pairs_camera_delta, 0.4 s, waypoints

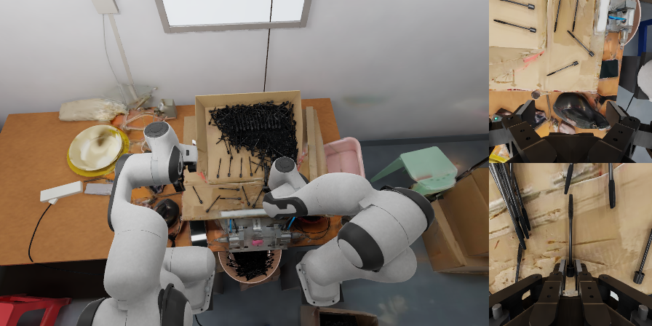R 139 155 1216, 0 46 89, 96 24 -12, 10. L -241 61 1042, 3 48 88, 9 87 -48, 85. Camera 1322, 0 -46 -89

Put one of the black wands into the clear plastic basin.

R: position x=-16 y=+2 z=-37 rotation rx=-0.9 ry=-1.4 rz=-3.8 grip=-10
